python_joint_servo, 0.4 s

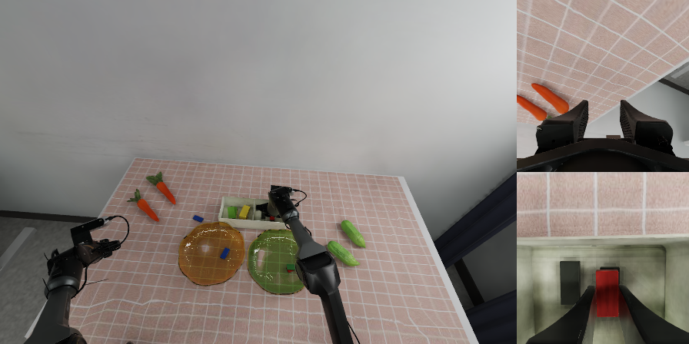R joints 24 146 -136 -6 66 25, 538 -88 31, 30 5 -95, 1 -100 -5, 18. L joints 35 75 -45 -7 30 8, 281 468 142, 50 28 -82, -50 86 -1, 36. Camera -41 -44 903, 68 3 -73, 7 -100 3
right.servo_j([0.416, 2.541, -2.367, -0.103, 1.154, 0.435])
right.gripper.move(0.018)
left.servo_j([0.606, 1.306, -0.790, -0.128, 0.525, 0.140])
left.gripper.move(0.036)

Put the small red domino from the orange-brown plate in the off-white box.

right.servo_j([0.413, 2.545, -2.392, -0.104, 1.180, 0.439])
right.gripper.move(0.031)
